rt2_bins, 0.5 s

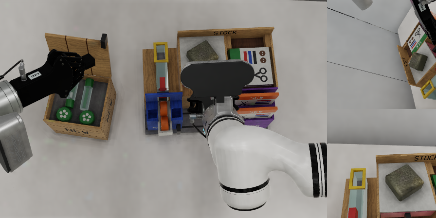R 418 -64 146, 56 4 -83, 9 -100 1, 23. L 440 149 232, 60 -73 -34, -44 5 -90, 0. Camera 165 10 905, 28 1 -96, 5 -100 0

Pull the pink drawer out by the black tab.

0 141 129 109 128 128 128 156 128 128 128 128 128 128 255
